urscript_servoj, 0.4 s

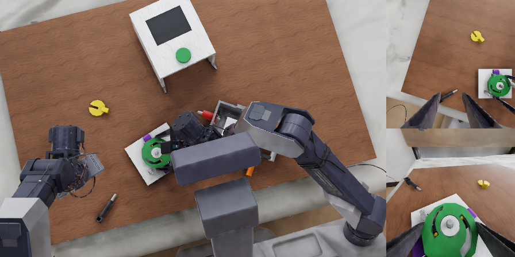R joints 50 130 -64 -31 6 -36, 285 88 68, 16 70 -70, 97 -22 1, 80. L joints -17 84 -57 37 7 -32, 265 273 189, 2 0 -100, 30 -95 1, 36. Camera 136 39 1342, 15 -4 -99, -28 -96 0
servoj([0.8664, 2.2776, -1.1247, -0.5461, 0.1116, -0.6335]) # right
rq_move(40) # right
servoj([-0.2924, 1.4733, -0.9978, 0.6388, 0.1214, -0.5615]) # left
rq_move(159) # left

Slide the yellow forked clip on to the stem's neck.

rq_move(147) # right
servoj([-0.3978, 1.5377, -1.0092, 0.5497, 0.2733, -0.7958]) # left
rq_move(174) # left
